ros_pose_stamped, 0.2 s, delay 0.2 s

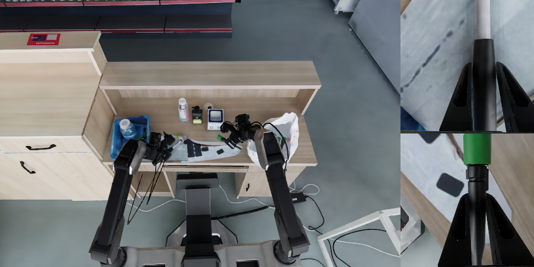R 536 -162 83, 31 45 -83, 83 -55 1, 14. L 519 166 25, 47 -33 -82, -72 -68 -14, 23. Camera -114 -12 1153, 55 0 -83, -3 -100 -2
right_pose: {position: {x: 0.5360, y: -0.1615, z: 0.0834}, orientation: {x: -0.843, y: -0.454, z: -0.256, w: 0.131}}
right_gripper: {position: 0.0143}
left_pose: {position: {x: 0.5190, y: 0.1659, z: 0.0246}, orientation: {x: 0.868, y: -0.397, z: 0.294, w: 0.055}}
left_gripper: {position: 0.0227}

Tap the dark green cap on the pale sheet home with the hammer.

right_pose: {position: {x: 0.5310, y: -0.1276, z: 0.0237}, orientation: {x: -0.832, y: -0.476, z: -0.249, w: 0.141}}
right_gripper: {position: 0.0000}
left_pose: {position: {x: 0.5130, y: 0.0725, z: 0.0517}, orientation: {x: 0.914, y: -0.307, z: 0.265, w: 0.010}}
left_gripper: {position: 0.0000}
